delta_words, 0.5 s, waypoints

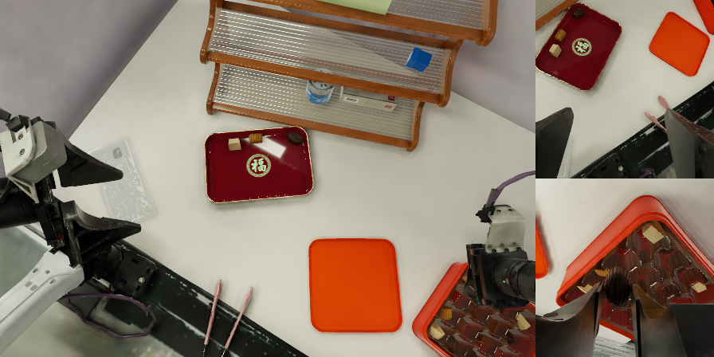R 379 655 -23, 0 99 15, 100 -1 8, 24. L -193 442 96, 84 44 33, 46 -24 -85, 86. Camera 761, 0 96 27, 100 0 0

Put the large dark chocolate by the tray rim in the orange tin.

R right 3 up 3 near 10 ccw 1 tipleft 1 close 6 L right 0 tipaway 0
